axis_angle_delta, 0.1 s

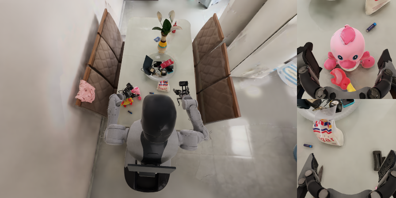R 453 -241 253, 81 13 -58, 15 -99 -2, 121. L 461 185 120, 63 -65 -43, -72 -70 0, 111. Camera -35 37 1272, 34 1 -94, 6 -100 2

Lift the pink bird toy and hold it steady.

left position: 1.4 -1.5 -0.8; rotation: -0.49 -0.87 -0.06 0.4; gripper: 9.2
